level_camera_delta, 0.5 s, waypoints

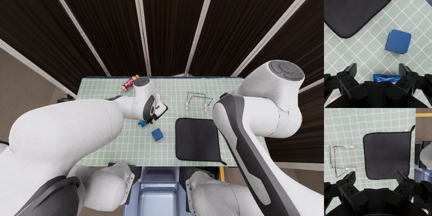R 275 534 188, 1 100 3, -9 3 -100, 85. L -29 727 237, 16 97 -16, -70 0 -71, 85. Camera 858, 0 92 39, 100 -1 0

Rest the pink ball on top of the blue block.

L490511688511445522500
